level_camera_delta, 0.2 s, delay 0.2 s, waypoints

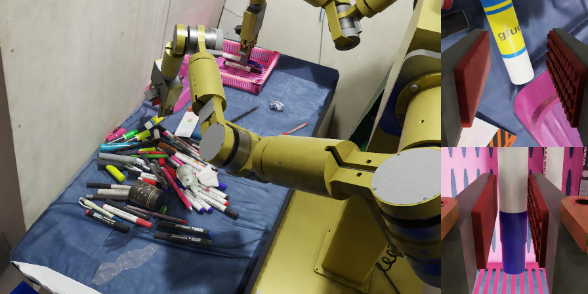R 82 795 1122, -12 99 5, 41 0 91, 17. L -184 794 878, -27 90 35, -44 -43 78, 32. Camera 865, 0 74 67, 100 0 0

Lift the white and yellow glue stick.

R501506500500501500486 L508511511507486489505
